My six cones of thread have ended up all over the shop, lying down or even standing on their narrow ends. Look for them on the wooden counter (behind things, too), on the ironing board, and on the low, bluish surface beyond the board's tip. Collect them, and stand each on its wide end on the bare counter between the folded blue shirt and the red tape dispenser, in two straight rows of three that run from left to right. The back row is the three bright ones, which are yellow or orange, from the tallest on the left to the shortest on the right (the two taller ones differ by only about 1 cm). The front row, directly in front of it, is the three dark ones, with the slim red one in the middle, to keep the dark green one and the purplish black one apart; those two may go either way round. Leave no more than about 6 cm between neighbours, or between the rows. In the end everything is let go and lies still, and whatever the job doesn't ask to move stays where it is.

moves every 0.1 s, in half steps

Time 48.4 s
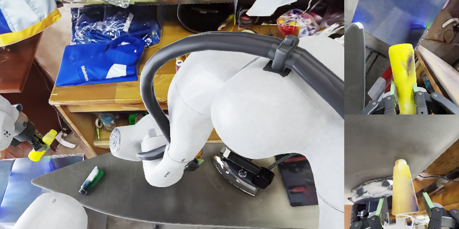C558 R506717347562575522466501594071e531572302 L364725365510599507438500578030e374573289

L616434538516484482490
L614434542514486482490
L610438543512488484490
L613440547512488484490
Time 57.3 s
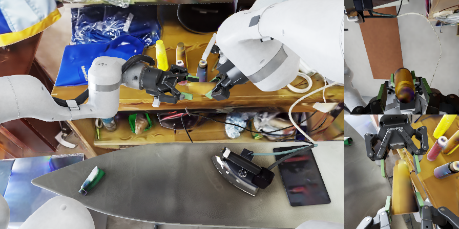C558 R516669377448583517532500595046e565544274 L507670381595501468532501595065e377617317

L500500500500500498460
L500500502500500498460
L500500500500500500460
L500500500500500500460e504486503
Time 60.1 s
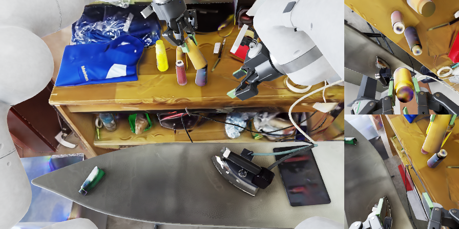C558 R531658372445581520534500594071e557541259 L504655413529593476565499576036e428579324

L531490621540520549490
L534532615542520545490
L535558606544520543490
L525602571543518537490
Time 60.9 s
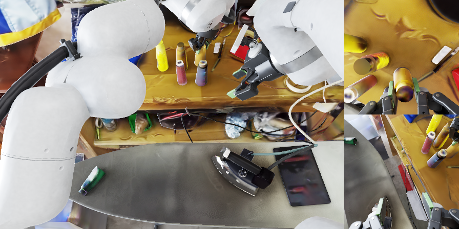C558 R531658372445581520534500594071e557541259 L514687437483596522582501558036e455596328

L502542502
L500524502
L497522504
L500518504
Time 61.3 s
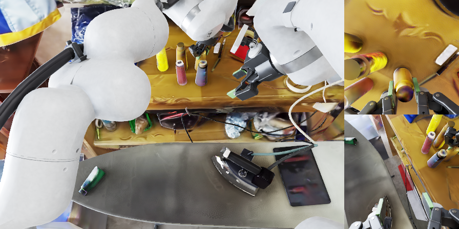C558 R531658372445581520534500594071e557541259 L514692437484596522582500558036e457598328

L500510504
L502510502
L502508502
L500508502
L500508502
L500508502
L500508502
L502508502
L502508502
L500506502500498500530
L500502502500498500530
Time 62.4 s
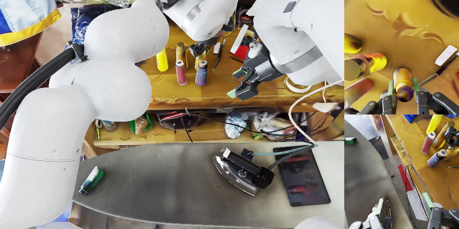C558 R531658372445581520534500594071e557541259 L514692437483596523581500558039e457598328

L502496498500500500530
L501490496500500500523
L505472489500500500515
L506462485500500500506
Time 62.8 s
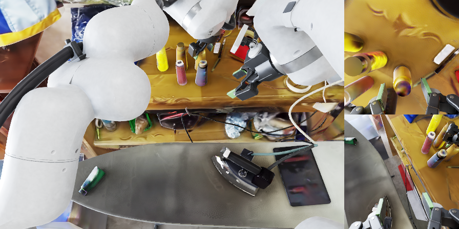C558 R531658372445581520534500594071e557541259 L514689436484596523582500558066e456595327

L498438466498500498500
L486426449493498495500
L448436424487490490500
L420456409482480486500
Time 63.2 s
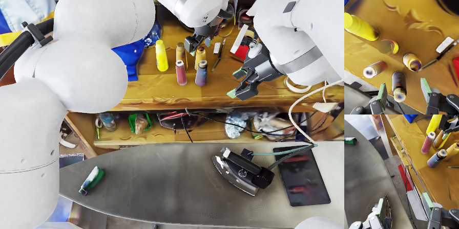C558 R531658372445581520534500594071e557541259 L509675425487598515578501562066e448579321

L401486401480474482500
L402494405482472482500
L402504405484470482500e442420435
L404506407485470480500e453428427
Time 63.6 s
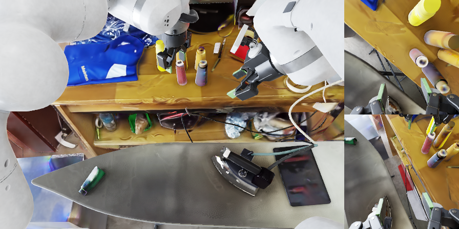C558 R531658372445581520534500594071e557541259 L488674406498600500563501578066e433562310

L404510407487468479500
L402514407487466479500
L406520409489466477500
L406520409491464475500
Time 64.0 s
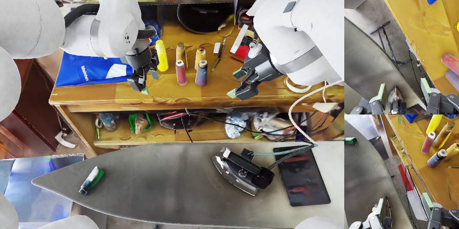C558 R531658372445581520534500594071e557541259 L467677387515598492540501592066e426551295

L408522409493462475500
L410524408495462474500
L412528408497460474500
L412530408497458474500
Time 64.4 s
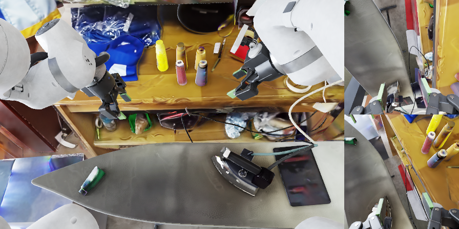C558 R531658372445581520534500594071e557541259 L447683368536593495511501599066e424544282

L414534410501458474500
L417536412503458473500
L416540410507454473500
L418542409507452473500
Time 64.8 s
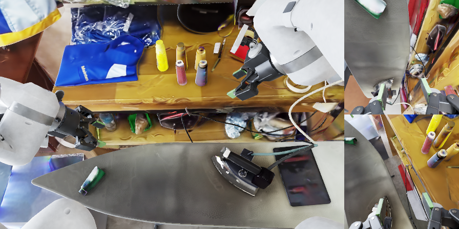C558 R531658372445581520534500594071e557541259 L429691349552584512477501597066e422543276

L419546413511452472500
L419552415513450472500
L424562421515448474500
L428568422517446476500
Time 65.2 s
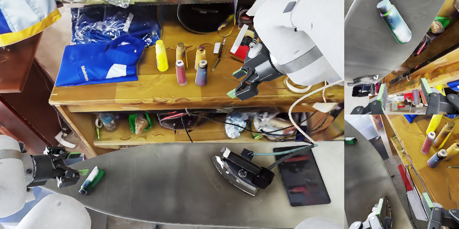C558 R531658372445581520534500594071e557541259 L412702331557571541441501581066e406547276

L440580437518448482500
L449594446518450484500e345588515
L470584471511468491500e382584521
L482564488506488497500
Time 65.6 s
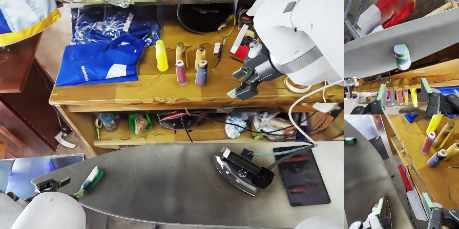C558 R531658372445581520534500594071e557541259 L403719321548560563420501560066e380561278

L495526505
L500508500
hold
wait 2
L507514507
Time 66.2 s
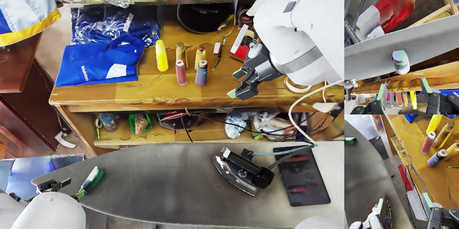C558 R531658372445581520534500594071e557541259 L403721322548560564420501560066e377564279

L512526517500500502500
L522548530499498504500
L524558533
L522550530
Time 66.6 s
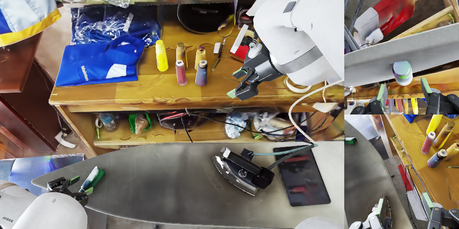C558 R531658372445581520534500594071e557541259 L407730327547562564419500559066e372571285

L513536523
L504518514
L505512507
L503506506
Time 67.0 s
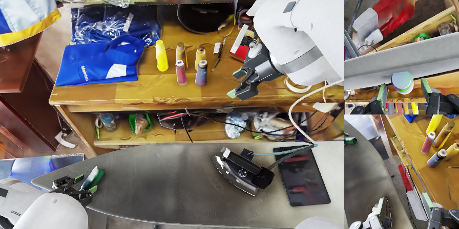C558 R531658372445581520534500594071e557541259 L408733329546562564419500559066e370576287

L502504504
hold
hold
hold
L500502502498500500460
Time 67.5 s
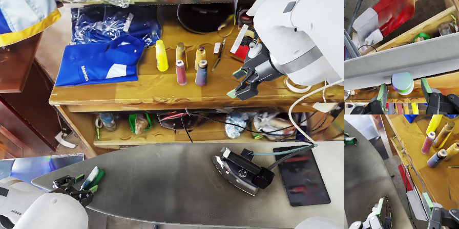C558 R531658372445581520534500594071e557541259 L409733329546562564419500559065e370576288

L500502500498500500460
L500500500500500500460
L500500500500500500460
L500500500500500500460
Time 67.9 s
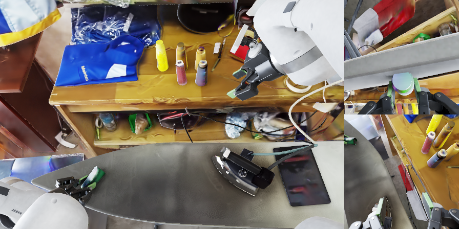C558 R531658372445581520534500594071e557541259 L409734330546562563419500559038e370576288

L498500500500500500462
L500496500500502500462
L500490500498506498462
L502478502493530505490
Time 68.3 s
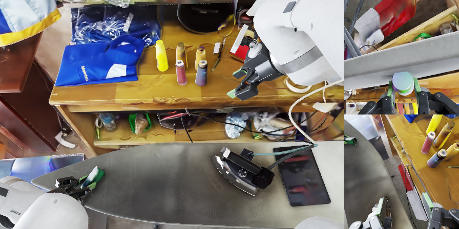C558 R531658372445581520534500594071e557541259 L409733329549563560422500563038e372575288

L504470503487552512490
L510466513484560514490
L516470512486560514490
L514474512488560516490
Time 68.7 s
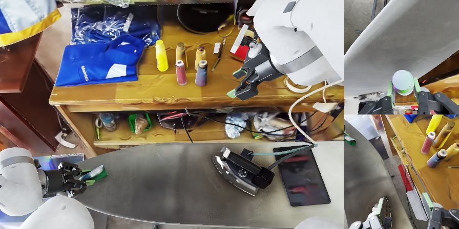C558 R531658372445581520534500594071e557541259 L411727331561573530457500590038e386565294

L512470519490562517490
L519466526492562519490
L522462530495560521490
L525460535499558522490
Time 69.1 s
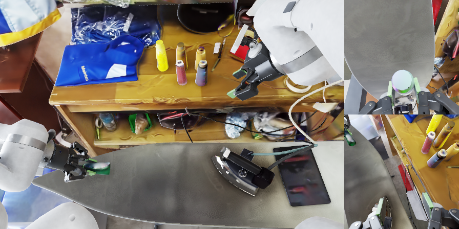C558 R531658372445581520534500594071e557541259 L416720337556583499502499600038e401558298

L525458541499560524490
L532456548503560524490
L535452554505560524490
L538450560509558521490
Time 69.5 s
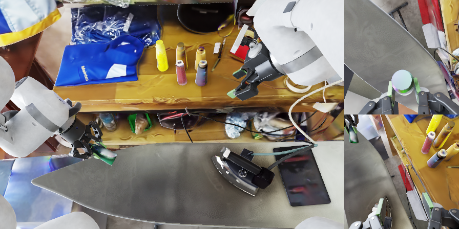C558 R531658372445581520534500594071e557541259 L423711349537591482546499589038e415553297

L540450564511558523490
L547452573515556522490
L552452576517556522490
L557452586521556520490
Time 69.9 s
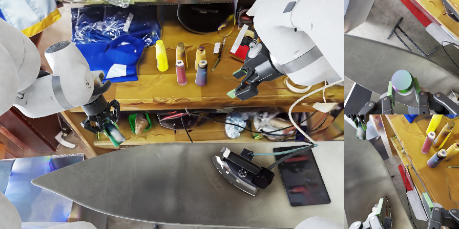C558 R531658372445581520534500594071e557541259 L434701365514597482580500561038e424551295

L559454589522556517490
L566456597528554515490
L569458600532554512490
L571464602533554510490
